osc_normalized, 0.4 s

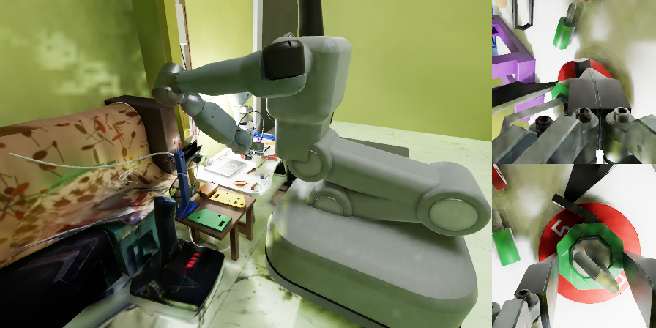R 348 -219 36, -23 13 -97, 49 87 0, 42. L 305 -203 29, 22 -78 -58, -16 56 -81, 0. Camera -223 800 567, 44 -77 -46, -87 -49 -1

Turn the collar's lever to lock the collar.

[0.000, 0.000, 0.000, 0.000, 0.000, 0.000, 1.00, 0.017, -0.060, 0.001, 0.000, 0.000, 0.000, 1.00]
